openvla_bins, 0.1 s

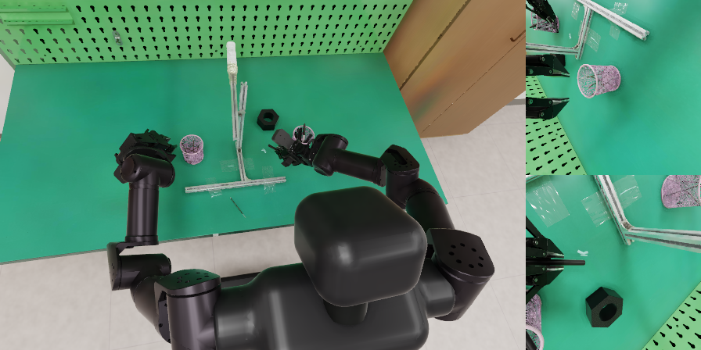R 70 -100 1259, -47 -16 87, 52 -84 13, 12. L -325 -105 1060, 20 -15 97, -73 -68 5, 29. Camera 1154, 11 -42 -90

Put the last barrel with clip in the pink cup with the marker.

133 119 117 141 141 99 0 128 128 128 128 128 128 67
